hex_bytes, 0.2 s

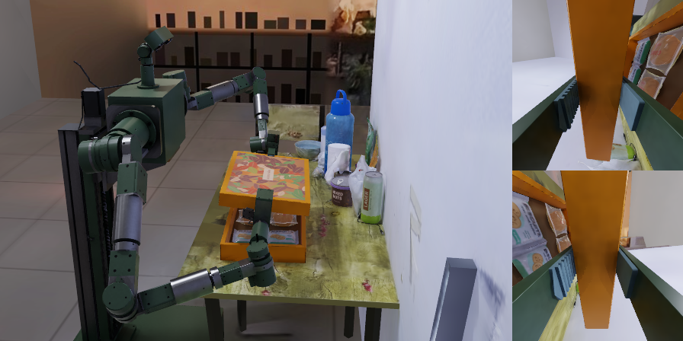R 23 666 1550, 7 1 100, 10 -99 0, 39. L 49 668 1925, -6 -10 -99, -10 99 -9, 39. Camera 835, 0 34 94, 100 0 0

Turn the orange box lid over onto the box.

7F57F67AE7EA819703FFF7FF8018528038108FEFFF
